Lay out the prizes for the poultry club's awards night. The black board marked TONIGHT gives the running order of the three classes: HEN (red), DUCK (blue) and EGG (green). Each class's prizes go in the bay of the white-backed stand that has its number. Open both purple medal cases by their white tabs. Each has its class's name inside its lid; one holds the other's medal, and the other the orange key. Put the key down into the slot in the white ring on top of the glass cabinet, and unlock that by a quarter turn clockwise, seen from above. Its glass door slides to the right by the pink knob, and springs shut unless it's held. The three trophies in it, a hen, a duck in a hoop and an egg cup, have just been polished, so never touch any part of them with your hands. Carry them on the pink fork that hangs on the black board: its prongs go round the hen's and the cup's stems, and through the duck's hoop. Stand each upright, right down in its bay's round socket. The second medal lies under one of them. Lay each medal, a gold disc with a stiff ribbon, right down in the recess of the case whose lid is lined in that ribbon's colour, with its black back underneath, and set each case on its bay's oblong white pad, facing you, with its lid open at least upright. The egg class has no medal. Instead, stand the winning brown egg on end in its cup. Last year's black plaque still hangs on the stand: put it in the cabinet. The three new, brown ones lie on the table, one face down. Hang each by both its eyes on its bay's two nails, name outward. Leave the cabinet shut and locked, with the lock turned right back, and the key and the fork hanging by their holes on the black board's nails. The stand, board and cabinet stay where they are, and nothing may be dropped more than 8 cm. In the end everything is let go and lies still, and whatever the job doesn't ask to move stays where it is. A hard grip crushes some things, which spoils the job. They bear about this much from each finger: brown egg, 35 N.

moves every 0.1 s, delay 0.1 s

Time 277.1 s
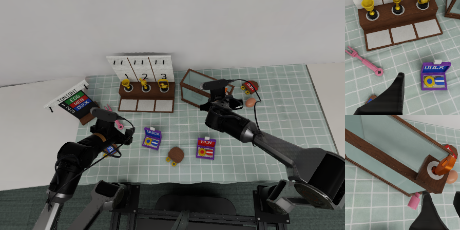C566 R532664335523576560597477492035 L440655307518578559595502469076

R507487521512541529500 L501499498
R507493513508528519500
R507498506503516509500
R507502501500506502500
R507502500499503499500
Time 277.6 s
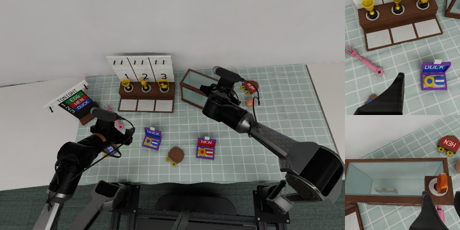C566 R532660341524575561588509454035 L440655307518579559595502469076

R507502500499503499500
R506502500499502499500
R506502500499502499500
R506502500498502499500
R506502500498502498500
R506502500499502499500
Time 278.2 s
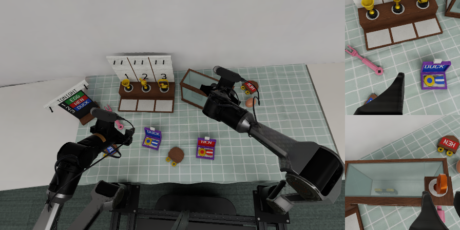C566 R532660342524575561588510453035 L440655306518579559595502469076

R506503499498502498500
R506503499498502498500
R506503499498502498500
R506503499
R506503499
R505502499
R503502499
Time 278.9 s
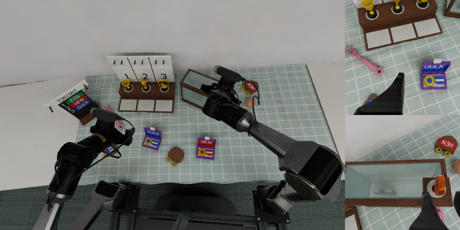C566 R533660342526575560587508452035 L440655306518579559595502468076

hold
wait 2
R504507503498502499500
R507512507497504497500
R508514508497504496500
R506511507498504497500
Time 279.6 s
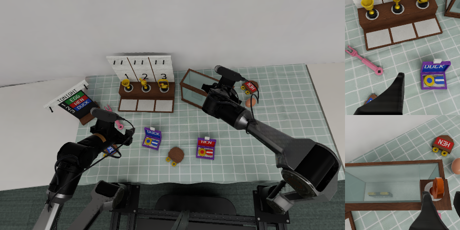C566 R535662343529576558586505449035 L440655306518579559595502468076

R505508506499503498500
R504506506499503498500
R504505506
R504503505
R504503505
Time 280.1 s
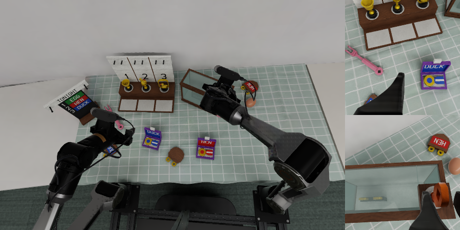C566 R537666345534577554584501446035 L440655306518579559595502468076

R503504505500501499500
R501504505
R500502504
R500499503
R500498503
